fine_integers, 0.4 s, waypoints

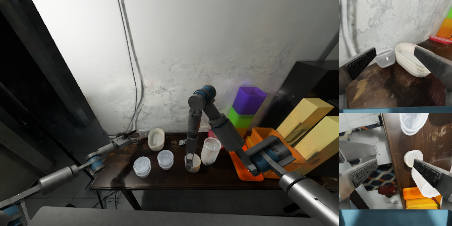R 382 -77 251, 1 0 -100, 99 -17 1, 89. L 682 272 130, 78 -55 -29, -57 -82 3, 91. Base. Camera 49 -2 813, 80 5 -60, 4 -100 -2
38209,-7652,25070,23983,20195,29,8861,68214,27194,12957,21672,-6471,15892,9147,0,0,0

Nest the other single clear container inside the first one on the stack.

38216,-7639,25069,23996,20180,36,9124,69558,28586,10101,24075,-4374,12134,9321,1,1,9
